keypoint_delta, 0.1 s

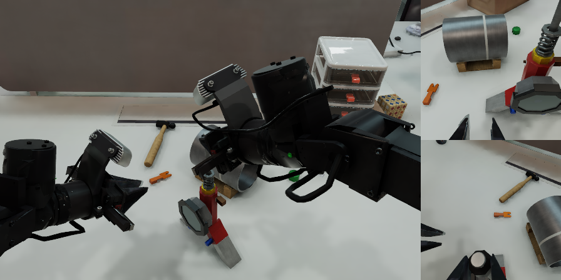R 0 334 409, -57 50 65, 74 -2 67, 18. L -124 435 400, 65 42 63, 70 0 -71, 18. Camera 606, 0 63 77, 100 0 0

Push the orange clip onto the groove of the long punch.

R500517500511498512485499488 L500500500497500503503500497
